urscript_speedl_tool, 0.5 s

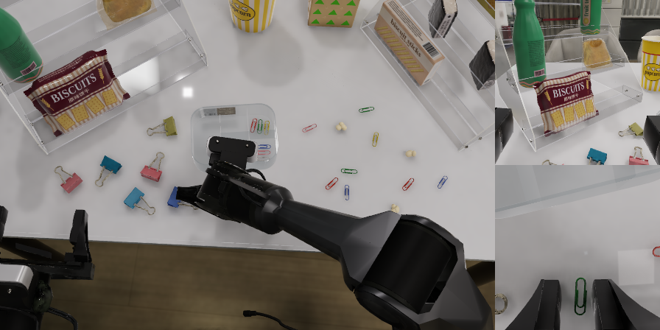R -30 836 252, 0 98 21, 99 3 -14, 19. L -277 672 183, 5 3 100, 100 6 -5, 90. Camera 850, 0 93 36, 100 0 0

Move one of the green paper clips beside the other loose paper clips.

speedl(in_tool([0.001, -0.001, -0.002, 0.01, 0.01, 0.01]), a=5) # right
rq_move(226) # right
speedl(in_tool([0.000, 0.000, 0.000, 0.00, 0.00, 0.00]), a=5) # left
rq_move(0) # left
